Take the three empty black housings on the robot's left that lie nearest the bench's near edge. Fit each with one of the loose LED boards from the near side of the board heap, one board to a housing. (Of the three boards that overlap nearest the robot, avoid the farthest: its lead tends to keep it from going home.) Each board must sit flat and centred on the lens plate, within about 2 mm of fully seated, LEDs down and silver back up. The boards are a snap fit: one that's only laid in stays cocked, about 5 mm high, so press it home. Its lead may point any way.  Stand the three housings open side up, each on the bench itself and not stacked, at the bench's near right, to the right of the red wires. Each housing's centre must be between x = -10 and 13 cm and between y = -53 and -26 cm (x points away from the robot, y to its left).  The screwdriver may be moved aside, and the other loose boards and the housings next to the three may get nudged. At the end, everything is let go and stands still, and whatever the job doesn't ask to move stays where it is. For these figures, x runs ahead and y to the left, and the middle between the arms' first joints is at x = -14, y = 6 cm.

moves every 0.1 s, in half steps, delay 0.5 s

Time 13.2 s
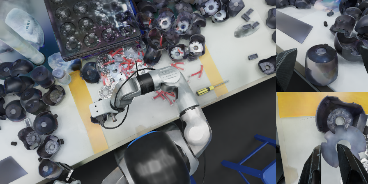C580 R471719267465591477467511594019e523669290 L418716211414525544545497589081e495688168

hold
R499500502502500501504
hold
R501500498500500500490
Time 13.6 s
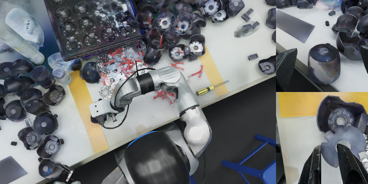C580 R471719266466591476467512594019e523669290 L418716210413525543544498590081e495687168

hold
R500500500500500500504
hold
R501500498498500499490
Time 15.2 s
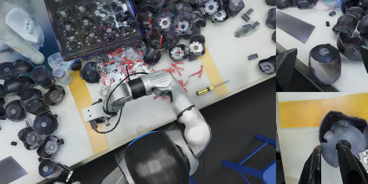C580 R464721262466591477466511594019e516670286 L418715210413525543544499590081e496687167

R501530503498498499514
R500528504498498499509
R501522507498500499506
R499516506
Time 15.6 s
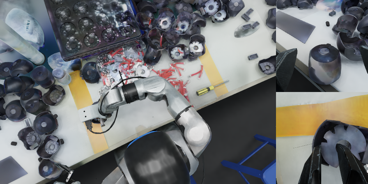C580 R460728263467592478469512594019e513672283 L418715210413525543544499590081e496687167

R501510503
R502506501
R505494502
R511484505
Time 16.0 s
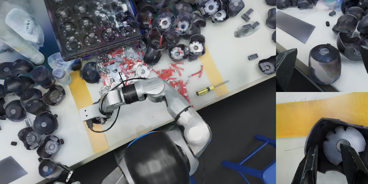C580 R460732263467591476469514594028e513674282 L418715210413525543544499590081e496687167

R509486515512498499500
R502492521522498499500
R495510515524498500500
R493522510519498497500
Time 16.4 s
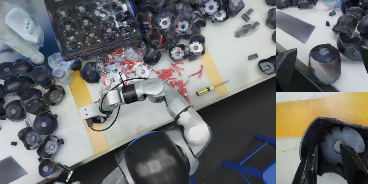C580 R460733264467591476469514594028e513674282 L418715210413525543544499590081e496687167

R494530504512498499500
R495532507507500499500
R505528504503502497500
R514526502501500492500
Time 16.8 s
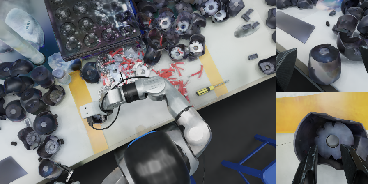C580 R460732268467593483469506595028e513673282 L418715210413525543544499590081e496687167

R517522501501500492500
R522524501502500490500
R520524500501500492500
R520522500501500492500
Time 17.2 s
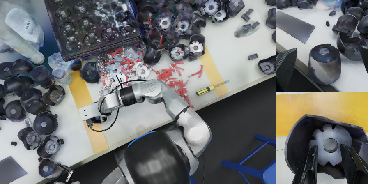C580 R459735268467594488469501595028e511674280 L418715210413525543544499590081e496687167

R513516499501500494500
R507510499502498496500
R505500498501498498500
R503490499502498501500
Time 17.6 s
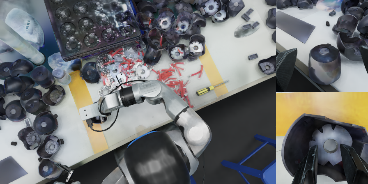C580 R459736268468594488469501595028e511674280 L418715210413525543544499590081e496687167

R512468503
R519446506
R523442488496498509490
R522450470492496518490e543520526
R517468446487494534494e561554520
R511476435485494544500
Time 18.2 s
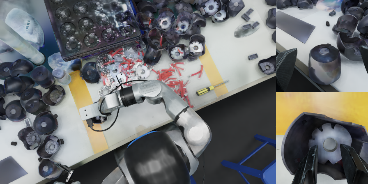C580 R460735269468594489469500595028e512674281 L418715210413525543544499590081e496687167

R504480445489494541500
R498480455491494535500
R494486473497496521500
R495492487500498511500
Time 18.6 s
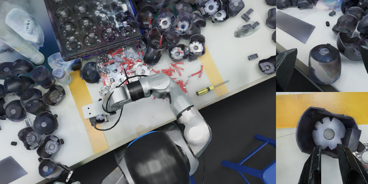C580 R463727268461591487470501595018e518674285 L418715210413525543544499590081e496687167

R497496492
R499498493
R499498493
R499498493
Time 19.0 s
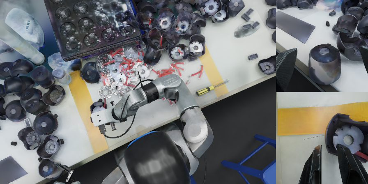C580 R465725259445581480467501595018e527682287 L418715210413525543544499590081e496687167

hold
hold
hold
hold
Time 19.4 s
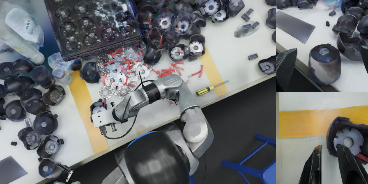C580 R465725259443580480467500595018e528683287 L418715210413525543544499590081e496687167

R493508497
R485518494
R478530490
R477538492
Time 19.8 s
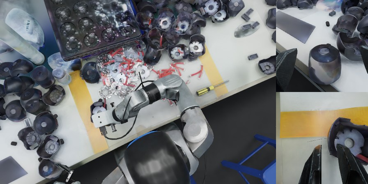C580 R465724258442579480467500594018e527683286 L418715210413525543544499590081e496687167

R480534496
R485528500
R493518501500502500482
R498510499498500499482
R503504499498500499493
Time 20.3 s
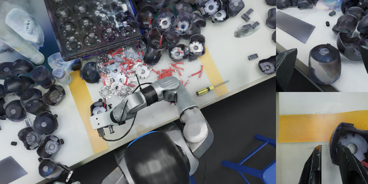C580 R462727257442579479467500594018e525685285 L418715210413525543544499590081e496687167

R501504503501500498495
R501502503501500498495
R503504503501500498495
R504502502
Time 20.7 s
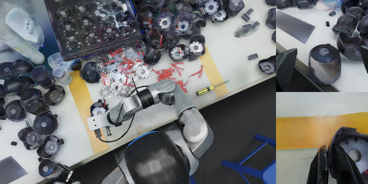C580 R459731256441578480467500594006e523686283 L418715210413525543544499590081e496687167

R502502501
R504494502
R505486502
R509468504
R507448503
R504450500
R503460497
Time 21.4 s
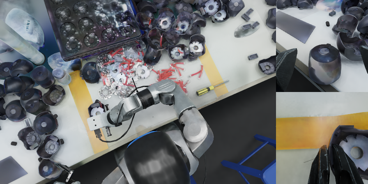C580 R459731256442578479467501594005e523686283 L418715210413525543544499590081e496687167

R502478496
R501486498
R499492497
R499492497
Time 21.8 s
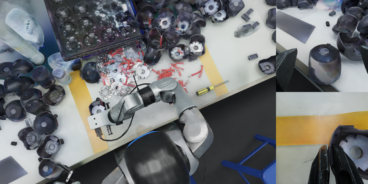C580 R461726257442579480467500594005e524684284 L418715210413525543544499590081e496687167

R498494499
R496494498
R498494499
R498496499
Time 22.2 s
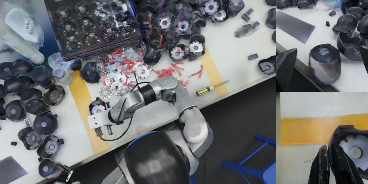C580 R461723257443579480467500594005e524683285 L418715210413525543544499590081e496687167

hold
hold
hold
R508494506497506503495 L497510501498496495500
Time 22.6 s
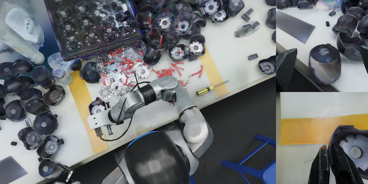C580 R461723257442579480467500594005e524683285 L418715210413525543544499590081e496687167

R519488513494510504495 L495520502496492489500
R546474529484524511495 L488544508493482477500
R567462541478534515495 L483562514490476469500
R592446554471546520495 L476568516491484476500
R600428557466552527495 L473568512493492486500
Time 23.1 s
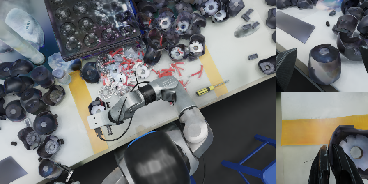C580 R461722257442579479467501594005e525683286 L418715210413525543544499590081e495687168

R603428558466554527495 L474560504496496494500
R599428554468550528495e654478443 L476552505
R584440543474542524495e625472435 L482536505
R575450544483536519495 L484526506
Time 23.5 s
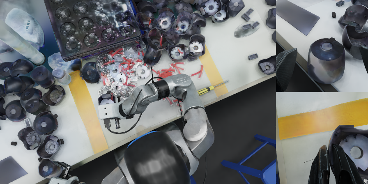C580 R471719265435574484484508598005e539685287 L415722211413536533535498594081e490691168

R566462540490530513495 L492514503498502499478
R563472536492526509495 L496506505500502500478
R560480533495524507495 L498500505499502502487
R559484535498524505495 L498500505499502502489
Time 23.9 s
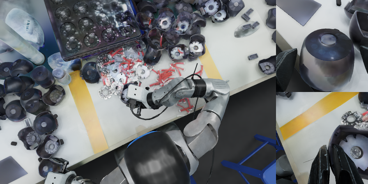C580 R490710275423564495516527595005e567683281 L411731213414541529531498595081e486696172

R564490534498524504495 L505494504500502500489
R568492539500524500495 L510486502500502500489
R588500543500528496495 L517464501
R604508546500530491495 L521446498
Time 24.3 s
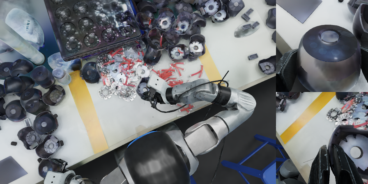C580 R503706282420560505532536588005e582676269 L409734213414542529531498595071e484698173

R628518552499536488495 L514430502e514474482
R641524553500536485495 L507422505e504474482
R652532552500538480495 L499436506
R656538547502538477495 L500454504
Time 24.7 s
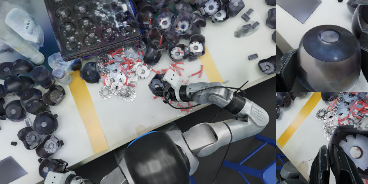C580 R515704286420558515544540581005e588673258 L411732212414542529532500595071e485697172

R660544544500536474495 L498476504
R661546542501536472495 L499488502
R661548540501536472495 L500496500
R663550537501536472495
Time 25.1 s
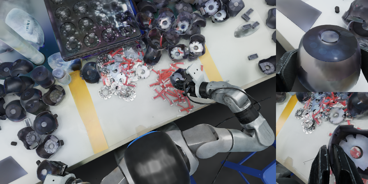C580 R535706294427562530561538570005e591673245 L413722212414541530532500595071e487692169

R663554532499536473495
R664554530497536472495
R649548524496532474495
R637546516496528474495
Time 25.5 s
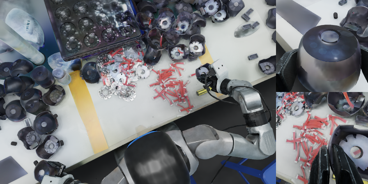C580 R560712302443569545578528556005e591672240 L413718212414541530532499595071e486690168

R601546503495520481495
R570548494494512484495 Le493490495
R541544487493506490495 Le493490495
R527542483492504492495
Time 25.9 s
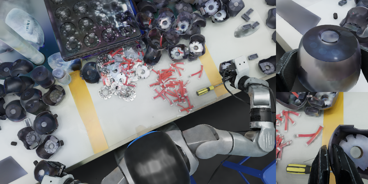C580 R585720310462573557591517539005e591674243 L413717212414541530532499595071e486690168

R519530482492502492514
R516518483492500492514
R515510485494500493511
R515508485493500495500
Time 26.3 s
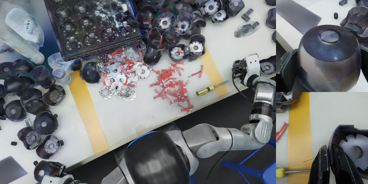C580 R598725314473575561595510530005e590676247 L413717212414541530532500595071e486690167

R515506487493500495500
R515508485493502495500
R511504490495500496500
R508502492
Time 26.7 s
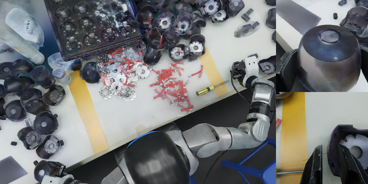C580 R599729314474575561595509529017e589678249 L413717212414541530533499595071e486689167

R504502495
hold
hold
hold
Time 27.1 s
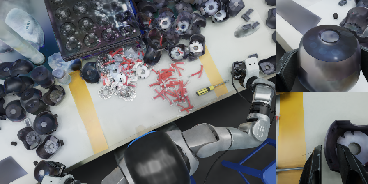C580 R600730312476576560596508528018e589678249 L413717212414541530532499595071e485689167

R502488496 L505496509507504499490
R502476495 L511492516513510495490
R497448492 L526480540530524487490
R489428495507498503500 L539466556541534481490
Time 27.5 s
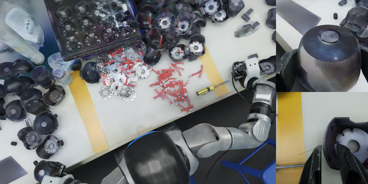C580 R601730312476577559596508528018e590677248 L413717212414541530532499595071e485689167

R453428492522484505500 L551452579556546477490
R418436492535472509500 L555446588562550473490
R379442488548458510500 L558444591567554471490
R360440486557450510500 L561444590568554469490
R350442482561446509500 L561448584567552466490
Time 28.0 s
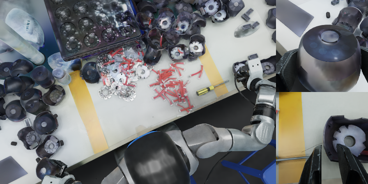C580 R603728309478579557596506528018e590675247 L414717214417542537537492592071e486688166

R350444478563444506500e465552445 L561448584567554466490
R347450470559442504500e463556460 L564450583565554465490
R348450468559442504500 L563452580565554465490
R348452464559442504500 L566452579564556463490
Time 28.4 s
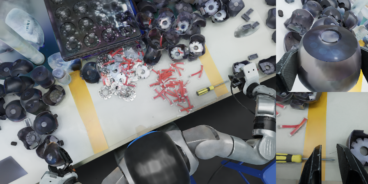C580 R593719306468570564591504541018e591673236 L424709229440534572557456569071e485683164

R349454462558442508500 L564454578564556463490
R348454459558442508500 L566454579564556465490e458574580
R346454458556442507500 L564456578564556465490e467578599
R347456455556444507500 L567456577562558464490
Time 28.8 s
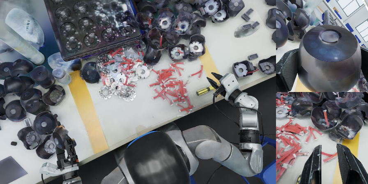C580 R564709302440540569571487569018e585682225 L435698246475503597561423518071e476688167

R348458453555444509500 L569460576559560465490
R349458451555444509500 L569460576560560467490
R349456451555442509500 L569460576560560467490
R352460450552442510500e429552591 L563464571557556470490e503516652
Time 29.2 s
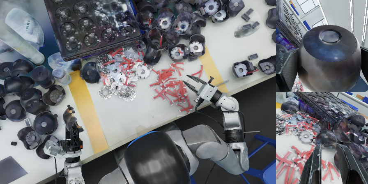C580 R539701298418516555546462580018e579691227 L445689260504466594544416468071e468699179

R353462451552444510500e417542599 L559468565551554472490e510498646
R370468454545448507500 L546480549537540481490
R385474454541454505500 L536488533525530489490
R418482462526466505500 L522492514513518495490
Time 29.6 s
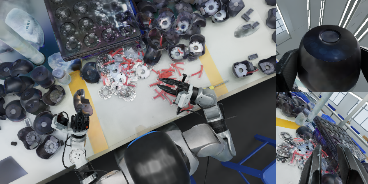C580 R513694292404499528522436574018e572700237 L455680274521430568511432427071e463709201

R442486468518474504500 L516490507507512499490
R468490477509484504500 L513488501504508500490
R482488481505490504500 L513486501505506502490
R489488484502494505500 L513486501505506502490
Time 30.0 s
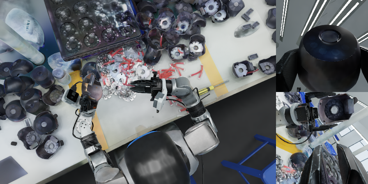C580 R490687287400492496504416554018e561707254 L462675285523411540482456412071e463710223

R491484485501494507500 L513486501505506502490
R491484485501494507500 L509488500504504500490
R491482485499494506500 L507492499
R494486489500494504500 L504494500
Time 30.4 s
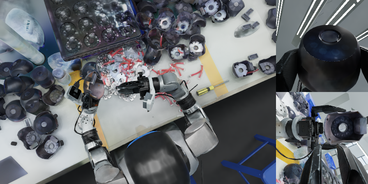C580 R481687284402494484498411545018e554707261 L463676286523410537478458412071e463709226

R497488492
R498494495
hold
hold
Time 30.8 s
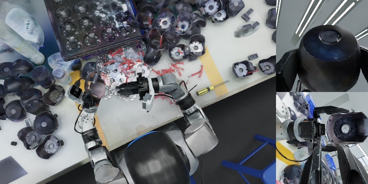C580 R480687284402493483498411545018e554707261 L464675286524410536477459412071e463709227

hold
hold
R491498500504500502500
R483500499505500502500
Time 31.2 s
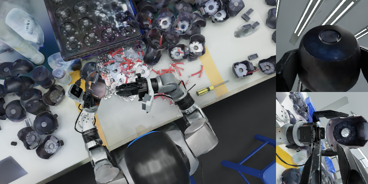C580 R480685282402492481499411545018e553707262 L465674286524409535476460411071e463709227

R466502498512500503500
R453508497516502503500
R449508497515502500500
R451510496512502499500
R456508496508500497500
R459506493
R469506495
